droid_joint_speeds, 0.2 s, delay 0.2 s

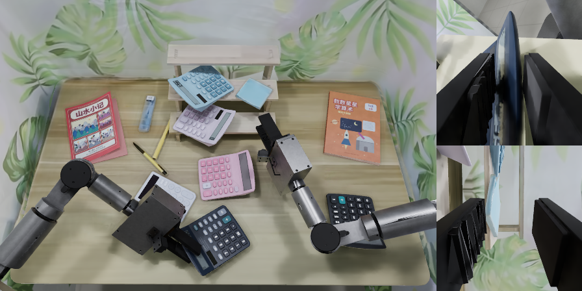R joints -27 81 2 -84 -44 80 21, 511 -46 133, 94 34 0, 0 -1 100, 36. L joints 55 86 -79 -86 -80 92 123, 228 134 52, -47 -74 -49, -42 67 -61, 20. Camera 118 81 779, 46 -2 -89, -2 -100 1

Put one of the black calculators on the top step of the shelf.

[0.00, 0.00, 0.00, 0.00, 0.00, 0.00, 0.00, 0.51, -0.21, -0.16, -0.19, -0.46, -0.11, 0.04, -0.76, 1.00]
